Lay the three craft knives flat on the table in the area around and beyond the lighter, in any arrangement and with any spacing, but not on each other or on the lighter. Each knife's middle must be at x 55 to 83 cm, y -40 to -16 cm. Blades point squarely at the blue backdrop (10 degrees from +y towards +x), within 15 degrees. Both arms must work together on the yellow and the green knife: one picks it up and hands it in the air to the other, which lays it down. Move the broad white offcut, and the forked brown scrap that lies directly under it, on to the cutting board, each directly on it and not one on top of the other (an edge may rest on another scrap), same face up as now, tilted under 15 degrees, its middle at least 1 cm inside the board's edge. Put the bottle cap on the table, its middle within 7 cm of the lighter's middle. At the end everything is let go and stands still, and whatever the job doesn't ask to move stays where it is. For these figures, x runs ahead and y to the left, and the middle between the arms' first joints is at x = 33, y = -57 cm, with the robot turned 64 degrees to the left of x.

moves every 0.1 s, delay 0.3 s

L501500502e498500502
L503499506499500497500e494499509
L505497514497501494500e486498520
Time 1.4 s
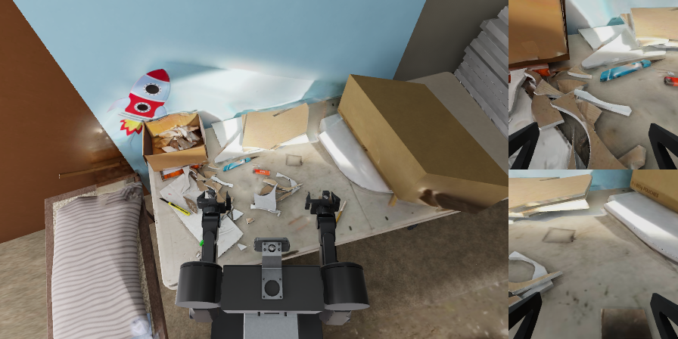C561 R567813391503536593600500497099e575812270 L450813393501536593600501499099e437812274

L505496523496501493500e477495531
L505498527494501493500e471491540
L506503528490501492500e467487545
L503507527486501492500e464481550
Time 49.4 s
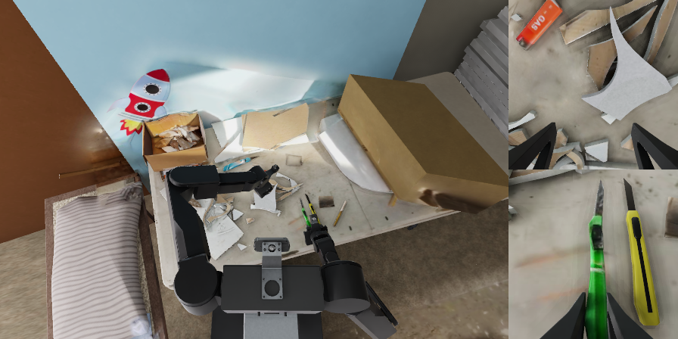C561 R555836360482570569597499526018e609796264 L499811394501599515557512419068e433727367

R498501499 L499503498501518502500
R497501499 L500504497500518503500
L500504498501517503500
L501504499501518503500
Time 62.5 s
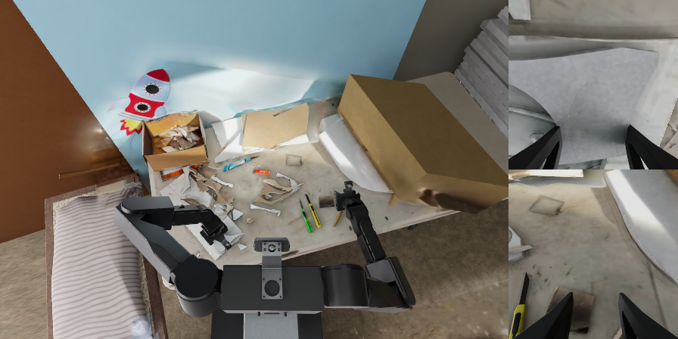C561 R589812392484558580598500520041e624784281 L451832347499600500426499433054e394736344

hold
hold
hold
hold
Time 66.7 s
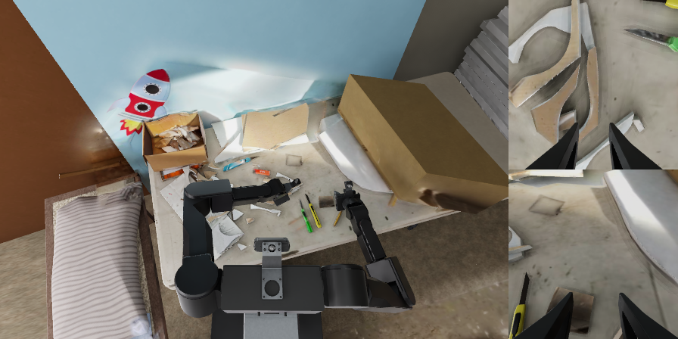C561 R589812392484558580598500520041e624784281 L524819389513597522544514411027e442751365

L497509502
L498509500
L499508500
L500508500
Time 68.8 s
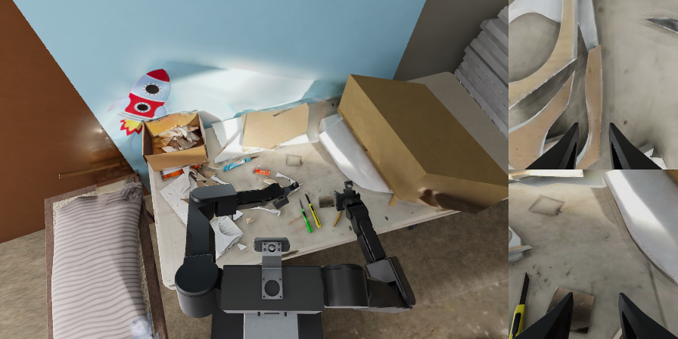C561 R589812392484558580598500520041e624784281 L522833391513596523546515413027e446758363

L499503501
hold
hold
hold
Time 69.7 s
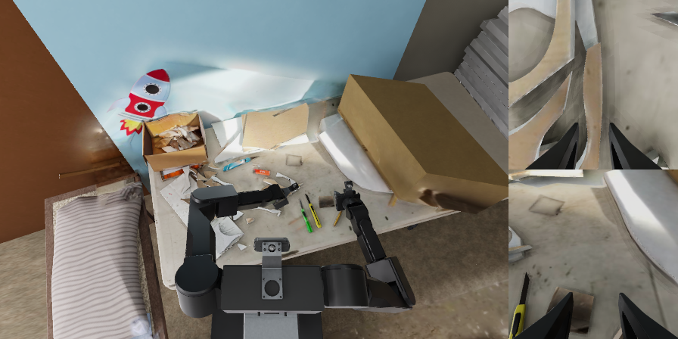C561 R589812392484558580598500520041e624784281 L522835391512596523546515413016e446759363

L501499500500500500495
L501499500500500500495
L501495500
L501491499
L502484498
L502478497
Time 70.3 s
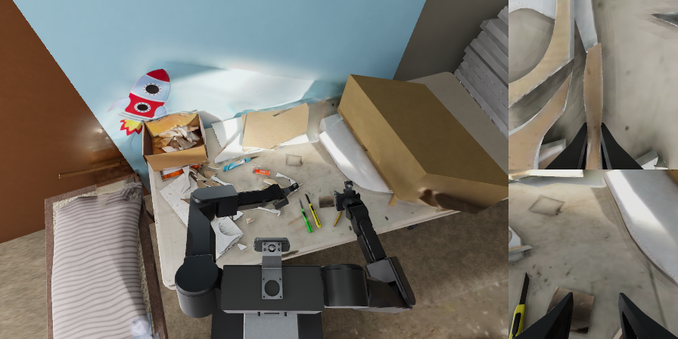C561 R589812392484558580598500520041e624784281 L522835391512597523546515413011e447758363

L503480501
L501488503
L497496502
L497497501
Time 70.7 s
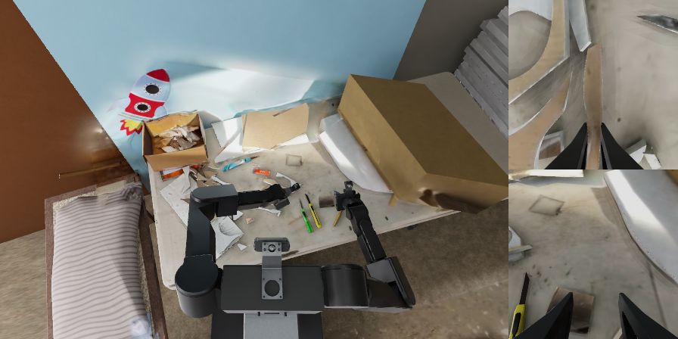C561 R589812392484558580598500520041e624784281 L524831390512597523545515412011e446757363

L497498501
L498498501
L499497501
L499498501
hold
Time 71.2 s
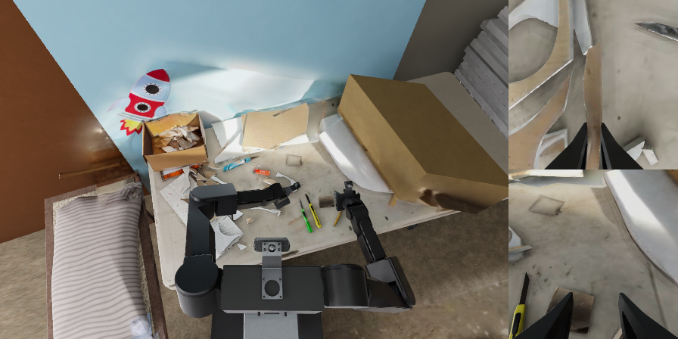C561 R589812392484558580598500520041e624784281 L523830390512597523545515412011e446756363

hold
hold
hold
L497489499
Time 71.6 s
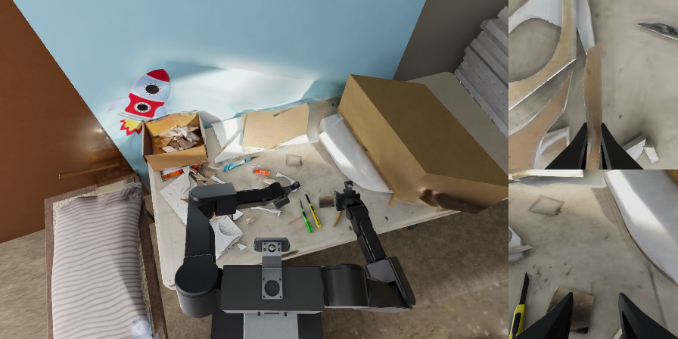C561 R589812392484558580598500520041e624784281 L523830390512597523545515412011e444755364

L493478499
L482474501501503499490
L473478500500505500490
L466484498499505501490
L466489499499506500490
L466493498499508500490
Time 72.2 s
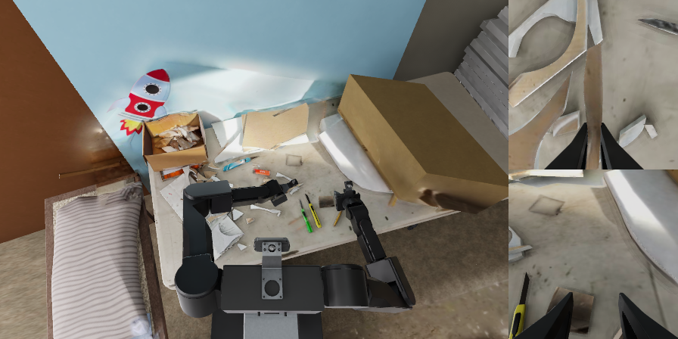C561 R589812392484558580598500520041e624784281 L516822390512597522543515411011e438751364

L463497499499507501490
L475498500500504501490
L476499499499504501490
L472500497499508500490
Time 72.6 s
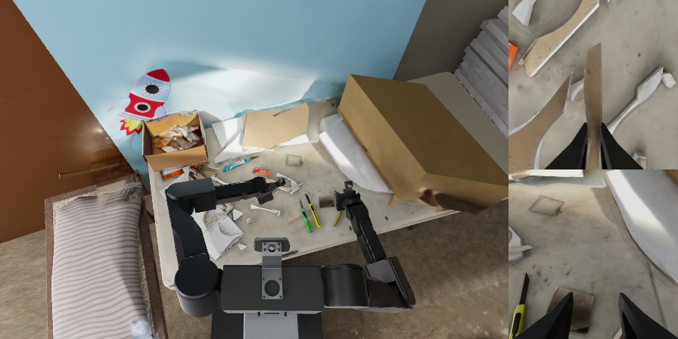C561 R589812392484558580598500520041e624784281 L502818390514597519534513407011e425746362

L461499499499507501490
L468501502500502502490
L474500501500504502490
L474500497499508501490
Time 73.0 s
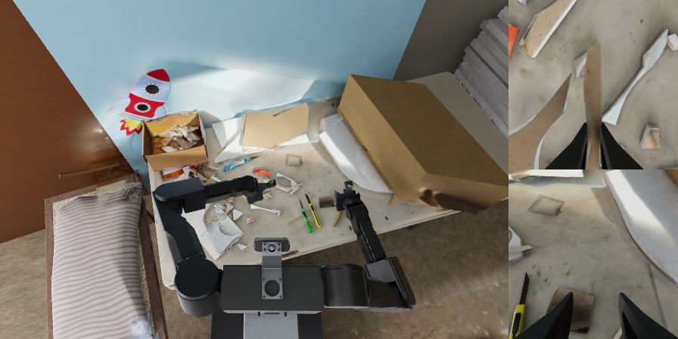C561 R589812392484558580598500520041e624784281 L491817390516597516526512404011e416742359

L461500501499506502490
L467501504500502502490
L472502503500504502490
L469502502500507502490
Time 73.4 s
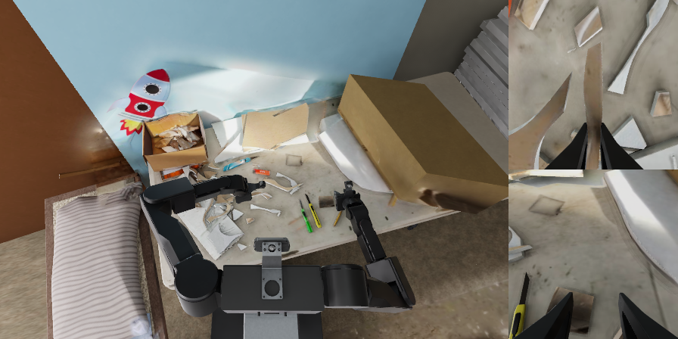C561 R589812392484558580598500520041e624784281 L480817389517598513518510402011e408737355

L456503506500505503490
L463503508
L468504506500502502490
L468504502499506501490
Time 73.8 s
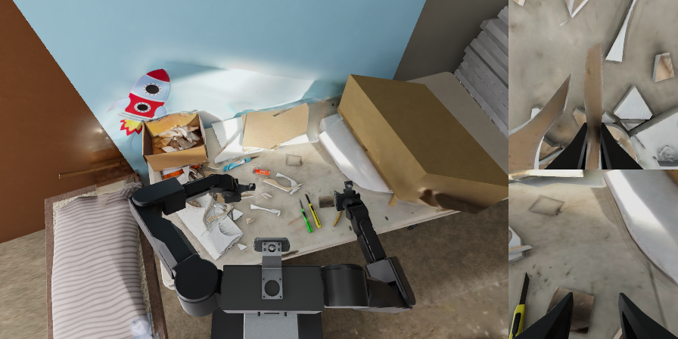C561 R589812392484558580598500520041e624784281 L469816388518598510507509401011e401734351

L456505504499505503490
L463504507500501504490
L467504506500501503490
L466505503500506502490
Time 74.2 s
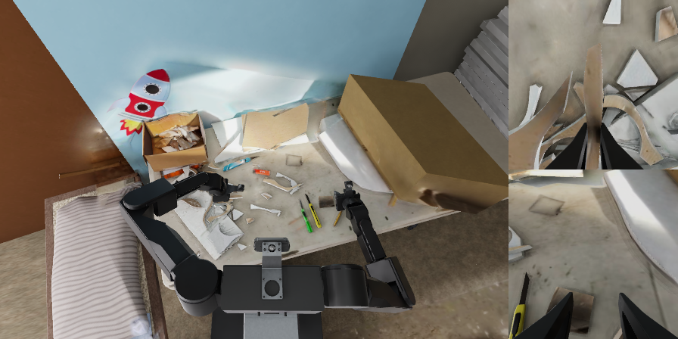C561 R589812392484558580598500520041e624784281 L458817388518598507499507400011e396731347

L456505504499505503490
L465504505
L467504506500501502490
L465506502500506502490
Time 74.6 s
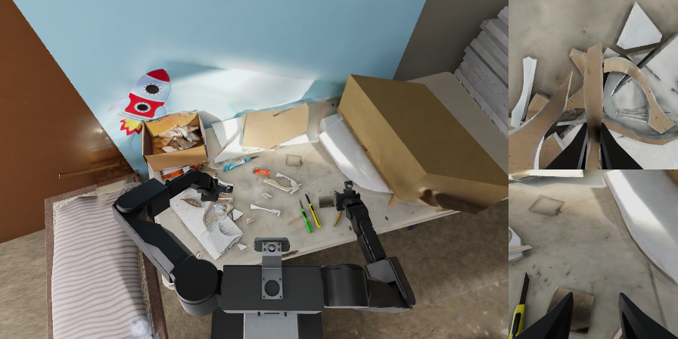C561 R589812392484558580598500520041e624784281 L446817388518598504490506401011e392728344

L456506503499504503490
L467503504
L469504505500501502490
L466506503499506501490
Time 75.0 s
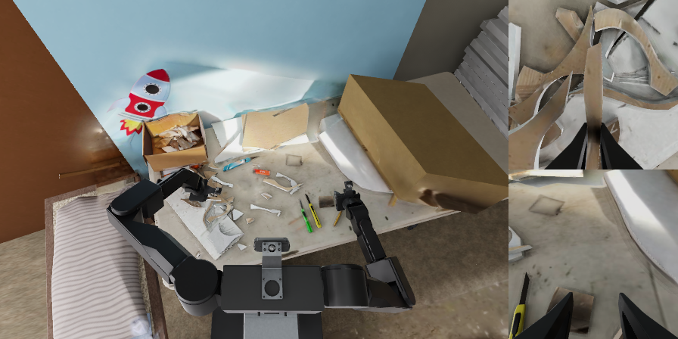C561 R589812392484558580598500520041e624784281 L434819388517599502482505402011e390727341

L456506503499504502490
L467504503
L468504501499502503490
L466506500498506502490
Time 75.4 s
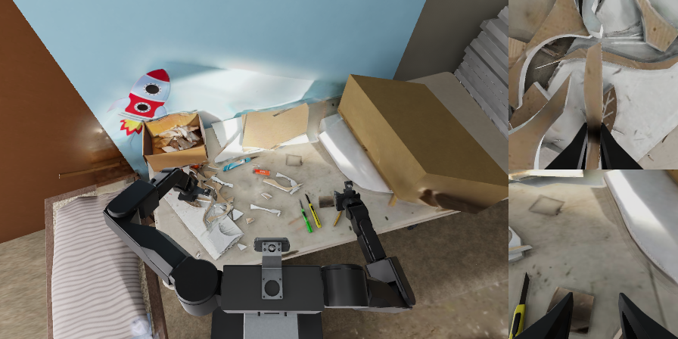C561 R589812392484558580598500520041e624784281 L423820389517599500474505403011e388726340

L458507502498504503490
L468505501499502503490
L468507500499502503490
L467508501499505502490
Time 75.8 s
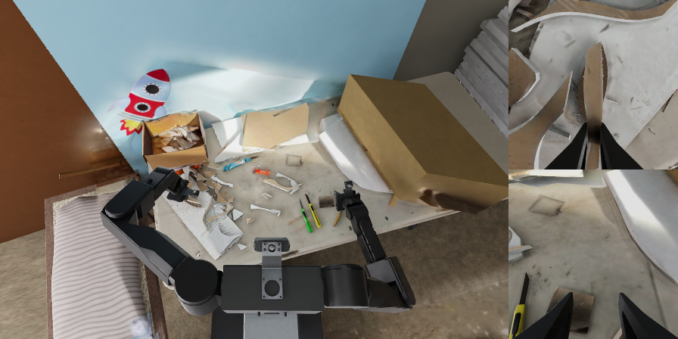C561 R589812392484558580598500520041e624784281 L411822389516599496467502406011e387725339

L464509500499504503490
L470508501499503503490
L481504501
L487508502
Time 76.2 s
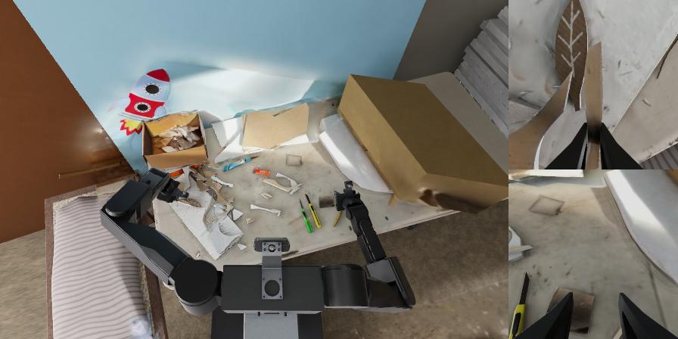C561 R589812392484558580598500520041e624784281 L401825388515599495461501408011e388724339

L493511503
L493514501
L495516498
L495515497
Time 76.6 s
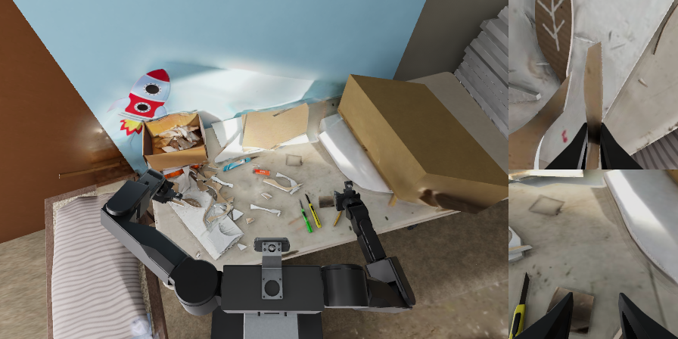C561 R589812392484558580598500520041e624784281 L396826390514599496461502408011e388725340

L495513498e502512501
L495513498e502512501
L499513498
L497510499
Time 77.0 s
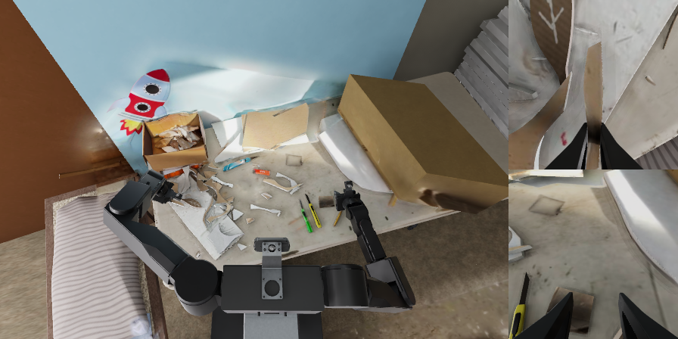C561 R589812392484558580598500520041e624784281 L394829390513599495459501409011e389727341

L498508499
L499507498
L499507498
L499507498
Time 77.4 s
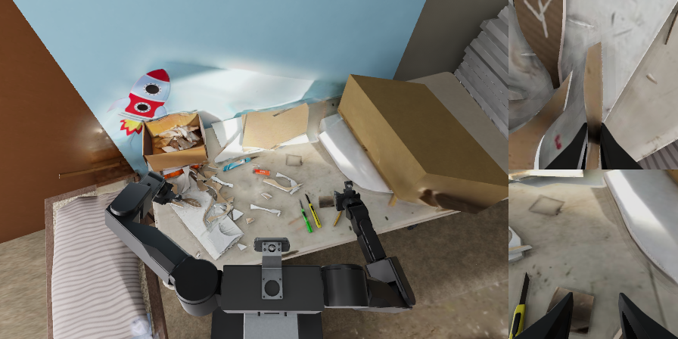C561 R589812392484558580598500520041e624784281 L394831389514599495461501408011e389728341

L499507498
L500506498
L500505497
L500505497
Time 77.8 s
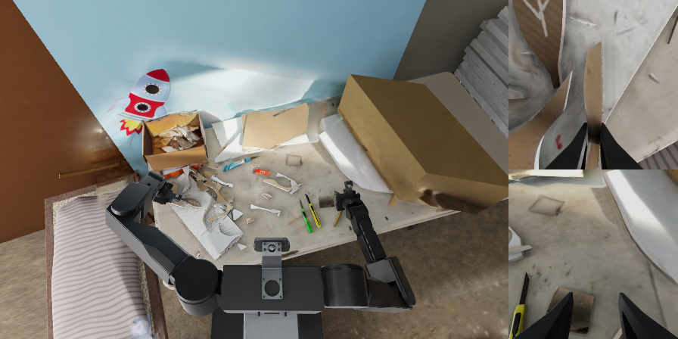C561 R589812392484558580598500520041e624784281 L394831390514599495461501408011e390729341

L500504497
L500504497
L500504497
L500504498
L500504497
L500504497
L500504497
L500504497
L499499497
L497495496
L495496496
L493497497
